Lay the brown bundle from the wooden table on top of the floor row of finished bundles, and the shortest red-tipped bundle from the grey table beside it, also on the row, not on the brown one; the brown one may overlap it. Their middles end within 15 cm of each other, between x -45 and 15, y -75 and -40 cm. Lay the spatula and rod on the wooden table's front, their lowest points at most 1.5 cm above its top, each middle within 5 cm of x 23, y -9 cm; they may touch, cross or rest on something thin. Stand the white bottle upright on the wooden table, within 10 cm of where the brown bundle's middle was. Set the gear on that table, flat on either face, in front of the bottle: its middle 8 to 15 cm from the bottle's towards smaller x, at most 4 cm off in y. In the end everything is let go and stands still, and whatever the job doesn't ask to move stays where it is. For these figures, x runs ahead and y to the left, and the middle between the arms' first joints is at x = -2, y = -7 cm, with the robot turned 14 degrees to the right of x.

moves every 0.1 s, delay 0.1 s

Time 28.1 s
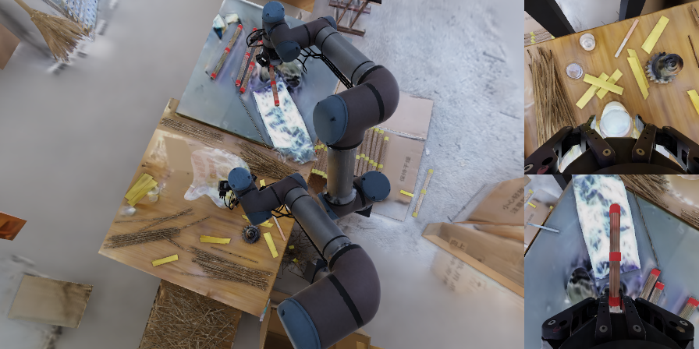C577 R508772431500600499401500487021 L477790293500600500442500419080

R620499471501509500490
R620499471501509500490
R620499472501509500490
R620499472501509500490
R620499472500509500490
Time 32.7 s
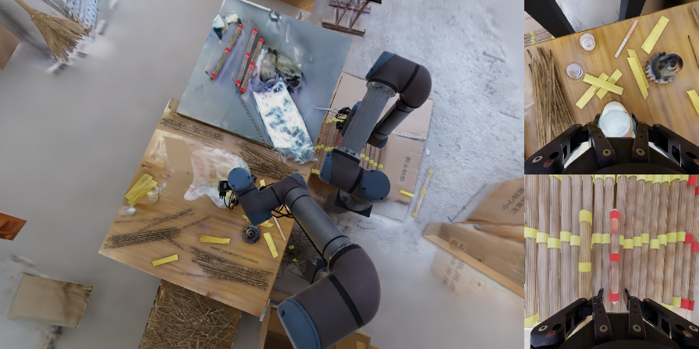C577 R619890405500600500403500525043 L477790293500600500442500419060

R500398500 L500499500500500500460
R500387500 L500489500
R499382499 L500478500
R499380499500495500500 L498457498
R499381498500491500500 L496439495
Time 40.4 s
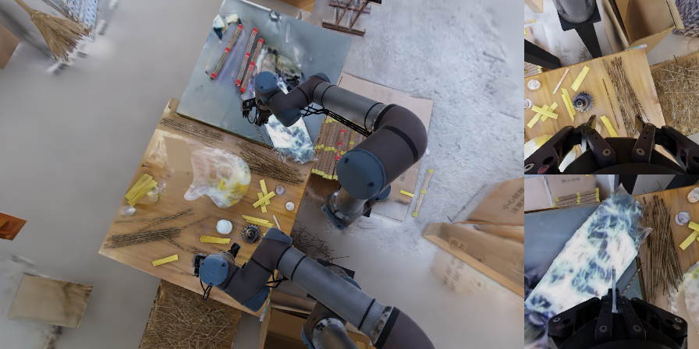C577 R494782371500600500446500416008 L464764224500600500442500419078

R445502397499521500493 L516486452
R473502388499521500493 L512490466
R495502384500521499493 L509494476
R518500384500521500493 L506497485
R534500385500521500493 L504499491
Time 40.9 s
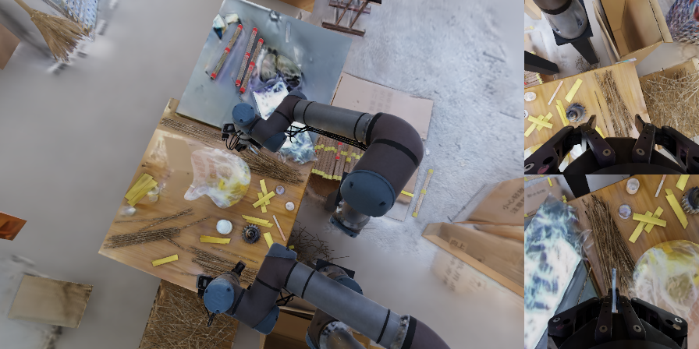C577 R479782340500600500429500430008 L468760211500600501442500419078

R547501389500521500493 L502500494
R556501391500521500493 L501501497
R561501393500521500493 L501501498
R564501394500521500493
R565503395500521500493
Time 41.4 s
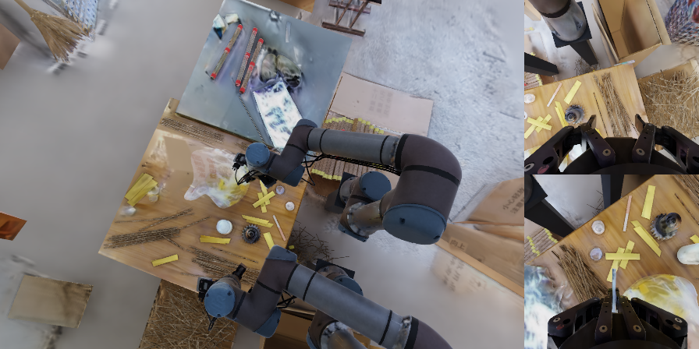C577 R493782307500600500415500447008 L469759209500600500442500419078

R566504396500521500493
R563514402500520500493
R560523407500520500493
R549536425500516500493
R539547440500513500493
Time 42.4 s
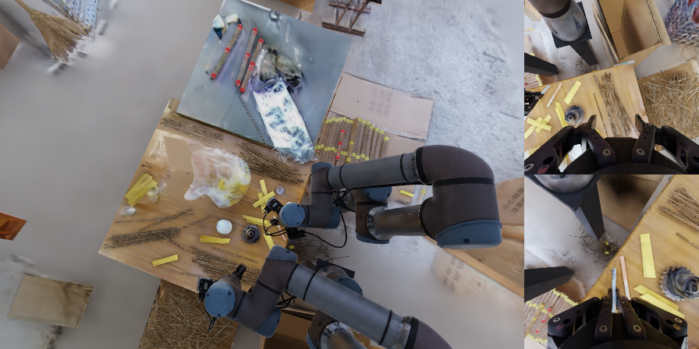C577 R518797264500600500403500474008 L469760209500600500442500419078

R502511498
R502507499
R502504500
R502503500
R501502500
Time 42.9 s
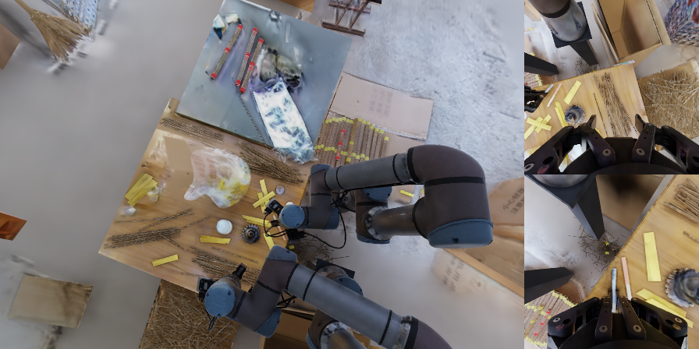C577 R519800264500600500403500475008 L469760209500600500442500419078

hold
hold
hold
hold
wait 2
R500499500500500500514
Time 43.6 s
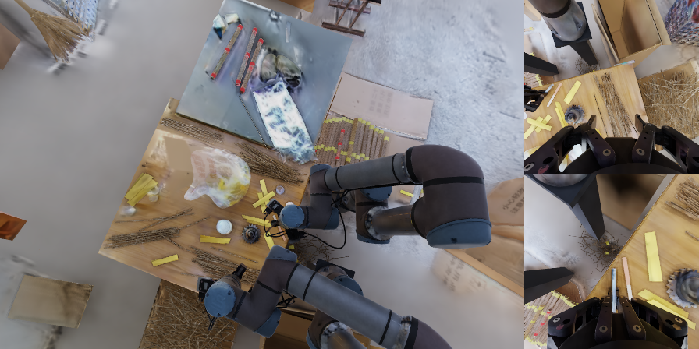C577 R519801264500600500403500475008 L469760209500600500442500419078

R500499500500500500512
R500490500500500500512
R500480500500500500512
R499461500500500501511
R499446500
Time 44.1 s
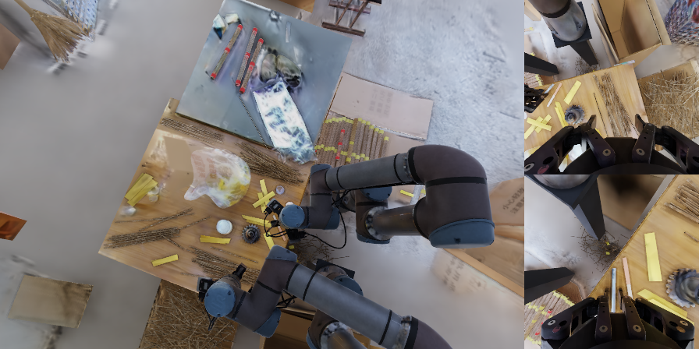C577 R519798264501600500403501475020 L469760209500600500442500419078

R499438500
R500435500
R500443500
R500452500
R500465500
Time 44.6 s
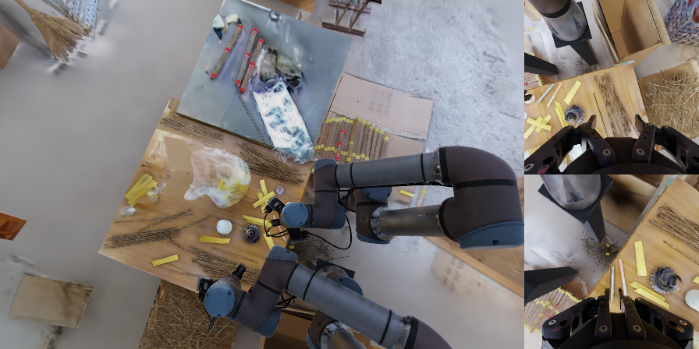C577 R519782264500600500403500475020 L469760209500600500442500419078

R500475500
R500484500
R500490500
R500495500
R499497500
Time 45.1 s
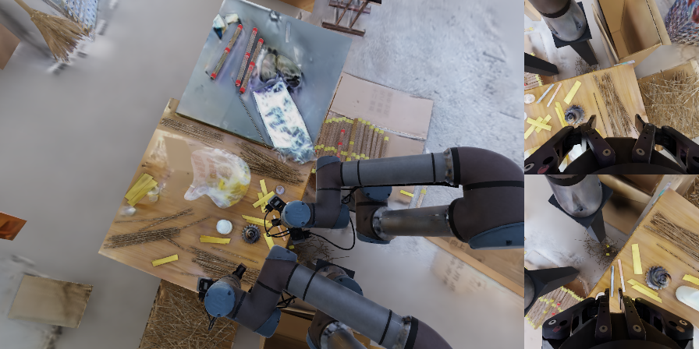C577 R519775264500600500403500475020 L469760209500600500442500419078

hold
hold
hold
hold
hold
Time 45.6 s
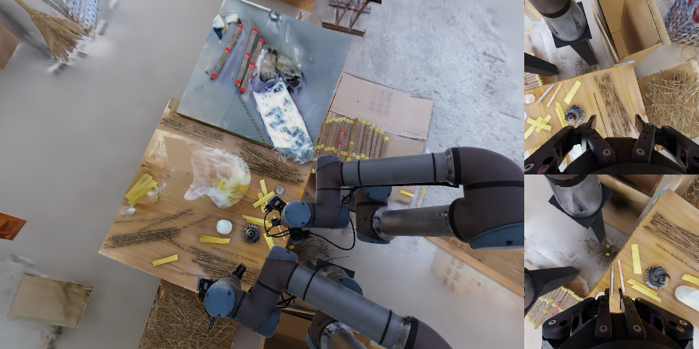C577 R519774264500600500403500475020 L469760209500600500442500419078

hold
hold
hold
hold
hold
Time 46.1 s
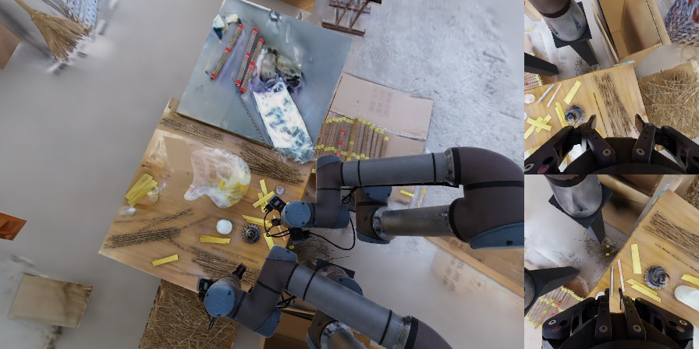C577 R519774264500600500403500475020 L469760209500600500442500419078

hold
hold
hold
hold
hold
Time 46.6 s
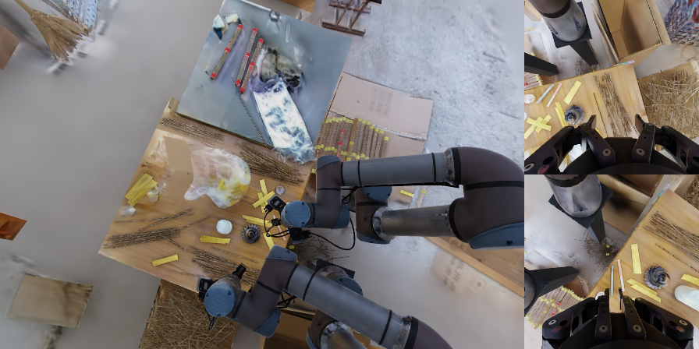C577 R519774264500600500403500475020 L469760209500600500442500419078

done
